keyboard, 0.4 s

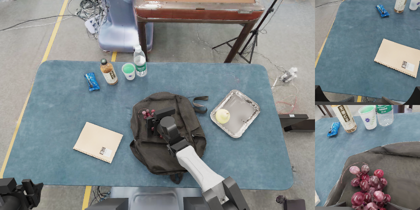R -19 816 237, -48 53 70, 88 28 39, 74. L -424 641 -38, -10 69 72, 99 7 8, 50. Camera 878, 0 92 38, 100 0 0

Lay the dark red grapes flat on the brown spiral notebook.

R> a1 f2 s2 k1 j2 x1 L> x1
